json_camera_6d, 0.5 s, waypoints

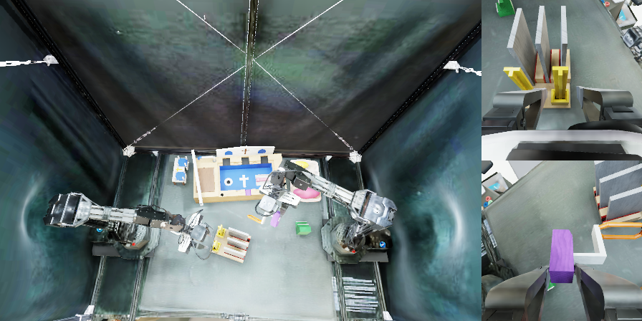R 143 201 1013, -2 83 56, -83 -33 46, 24. L -133 324 1063, 65 52 55, -32 85 -42, 38. Camera 1249, 3 -43 -90
{"right": {"position": [0.143, 0.201, 1.013], "rotation": [-0.563, 0.451, -0.693, -0.826, -0.328, 0.458], "gripper": 0.024}, "left": {"position": [-0.133, 0.324, 1.063], "rotation": [0.691, -0.097, -0.716, -0.320, 0.848, -0.423], "gripper": 0.038}}

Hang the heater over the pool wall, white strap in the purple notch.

{"right": {"position": [0.115, 0.148, 1.029], "rotation": [-0.884, 0.389, -0.260, -0.468, -0.731, 0.496], "gripper": 0.000}, "left": {"position": [-0.133, 0.324, 1.063], "rotation": [0.690, -0.098, -0.717, -0.321, 0.847, -0.424], "gripper": 0.038}}
